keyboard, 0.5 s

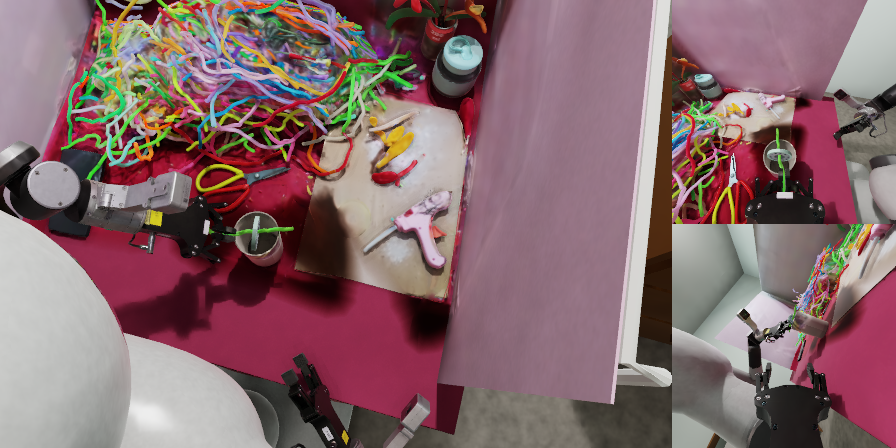R -57 854 -1, -50 -22 84, 14 93 33, 67. L -163 805 197, 74 67 -5, -6 0 -100, 4. Camera 934, 0 97 26, 100 0 0

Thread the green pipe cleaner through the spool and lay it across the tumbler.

L> a1 f3 w1 x4
